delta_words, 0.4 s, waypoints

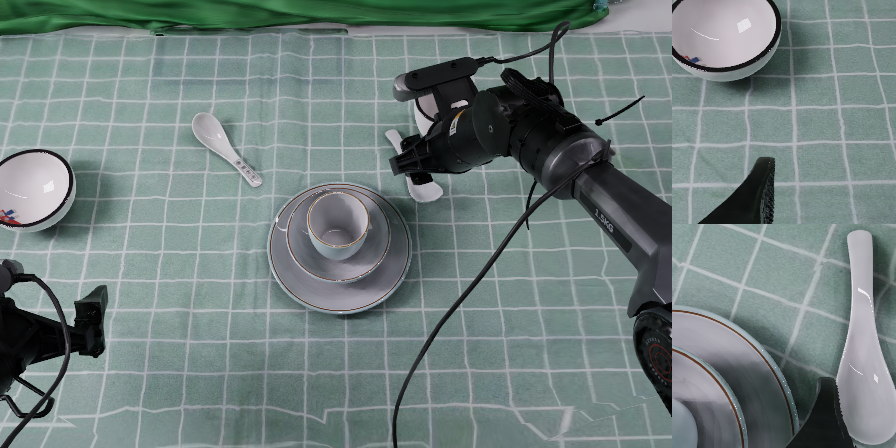R 114 672 411, -20 92 35, 93 7 36, 51. L -287 614 214, 3 68 73, 100 0 -4, 98. Camera 761, 0 90 43, 100 0 0

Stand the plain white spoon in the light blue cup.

R right 2 down 70 near 8 tipaway 0 close 1 L left 3 up 4 away 1 tipaway 1 ccw 1 open 1
